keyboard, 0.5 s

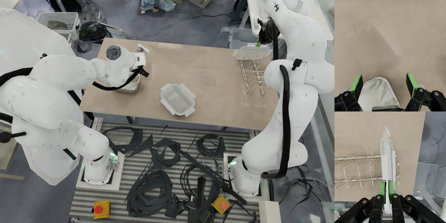R 558 825 872, -21 98 -1, 0 1 100, 4. L -148 892 720, 21 87 44, 79 11 -60, 81. Camera 991, 1 89 45, 100 -1 0

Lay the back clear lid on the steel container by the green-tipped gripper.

R> a4 r31 s3 x4 L> a16 r12 s5
